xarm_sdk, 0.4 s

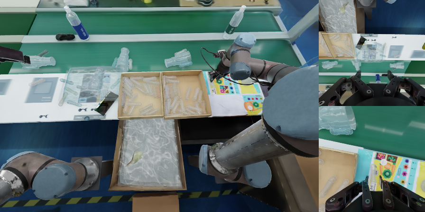R 515 -390 54, 1 0 -100, 19 -98 0, 37. L 374 442 423, 48 0 -88, 0 100 0, 88. Camera 77 0 755, 36 -3 -93, -4 -100 2
right.set_servo_cartesian([515.3, -390.0, 54.3, -179.8, -0.5, 11.0])
right.set_gripper_position(355)
left.set_servo_cartesian([373.6, 442.5, 422.7, -179.9, 28.8, -179.8])
left.set_gripper_position(849)

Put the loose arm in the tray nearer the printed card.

right.set_servo_cartesian([517.4, -388.4, 47.3, -179.8, -0.3, 11.0])
right.set_gripper_position(359)
left.set_gripper_position(850)
